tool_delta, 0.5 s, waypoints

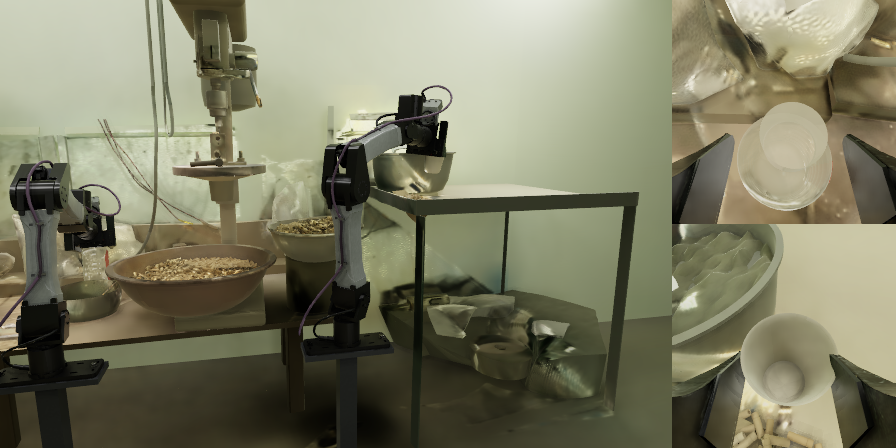R 293 24 1368, 58 8 81, 81 10 -58, 63. L -761 312 1384, -28 33 90, 95 -3 30, 86. Camera 474, 0 18 98, 100 1 0

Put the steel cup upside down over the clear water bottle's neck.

R551461438508527511459 L475507442499483497501
